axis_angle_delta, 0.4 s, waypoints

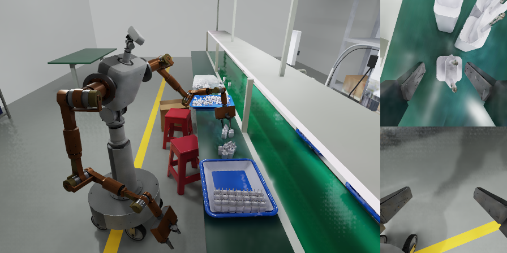R 605 -443 -189, 49 -2 -87, -1 -100 1, 84. L 698 443 51, 22 -30 -93, -80 -60 1, 52. Base. Head 48 45. Camera 922 -1165 857, -28 85 -45, 95 31 0

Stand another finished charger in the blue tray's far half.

right position: 0.0 0.0 0.0; rotation: -0.20 -0.90 0.38 0.1
left position: -0.2 -0.1 -1.4; rotation: 0.18 0.95 0.27 0.1; gripper: 1.0
head: -0.2 -0.1
